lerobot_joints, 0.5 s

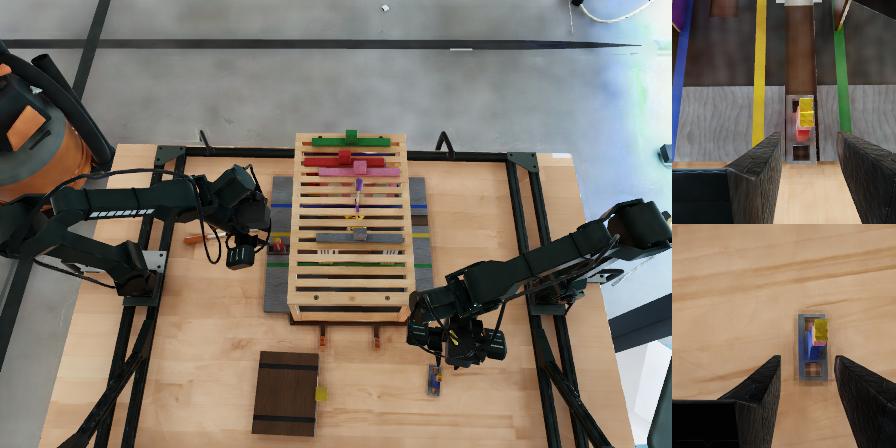R joints 17 87 46 -35 -33 -61, -165 -212 81, -57 7 -82, 15 99 -3, 30. L joints 29 74 37 -23 14 23, 98 178 95, 0 -55 -84, -100 -1 0, 29. Camera -297 12 1047, 41 1 -91, 2 -100 0
{"right_j1.pos": 17.0, "right_j2.pos": 87.3, "right_j3.pos": 46.0, "right_j4.pos": -35.1, "right_j5.pos": -32.6, "right_j6.pos": -61.0, "right_grip.pos": 38, "left_j1.pos": 28.9, "left_j2.pos": 73.9, "left_j3.pos": 36.7, "left_j4.pos": -22.7, "left_j5.pos": 14.4, "left_j6.pos": 22.6, "left_grip.pos": 37}

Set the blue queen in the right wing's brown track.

{"right_j1.pos": 17.0, "right_j2.pos": 88.7, "right_j3.pos": 47.0, "right_j4.pos": -34.2, "right_j5.pos": -32.3, "right_j6.pos": -61.3, "right_grip.pos": 38, "left_j1.pos": 28.9, "left_j2.pos": 73.9, "left_j3.pos": 36.7, "left_j4.pos": -22.7, "left_j5.pos": 14.4, "left_j6.pos": 22.6, "left_grip.pos": 38}
